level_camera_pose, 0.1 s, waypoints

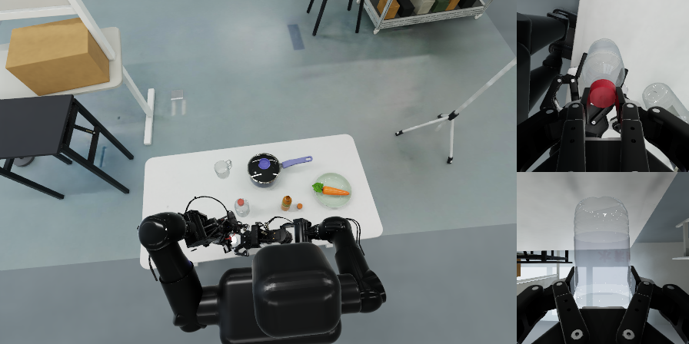R -148 1189 177, -91 40 0, -1 -1 -100, 64. L -144 1105 175, 13 99 5, -38 0 93, 30. Camera 1272, -1 92 40, 100 1 0
R463797294409540500499499400064 L464776294513599505462500593030

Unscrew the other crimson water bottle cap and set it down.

R463797294409541500500499400023 L464776294512599508443500582000
